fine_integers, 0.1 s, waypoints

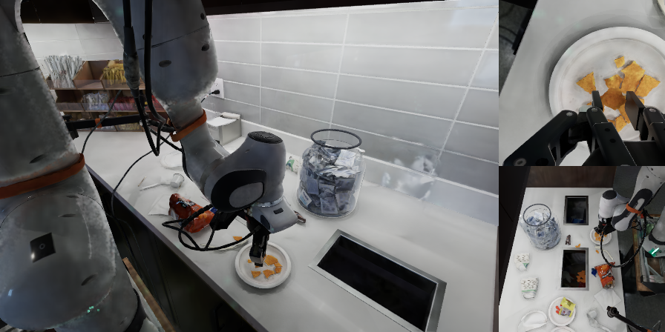R 338 -48 45, -1 1 -100, 86 51 0, 30. Camera 16 -346 574, 60 62 -50, 72 -70 -1
33817,-4796,4510,-15546,-27115,-110,2995

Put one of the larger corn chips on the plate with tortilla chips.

34057,-5595,3014,-15409,-27366,-3,3004
